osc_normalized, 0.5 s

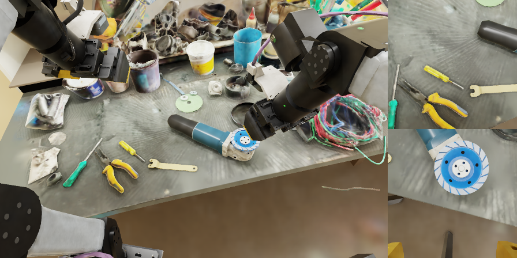R 265 -79 221, 32 25 -91, 59 -81 -1, 56. L 277 270 321, 49 -1 -87, -3 -100 -1, 93. Camera -74 -5 588, 64 16 -75, 16 -98 -7

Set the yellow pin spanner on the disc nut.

[-0.006, 0.349, -0.165, -0.002, 0.012, 0.289, -0.18, 0.000, 0.000, 0.000, 0.000, 0.000, 0.000, -1.00]
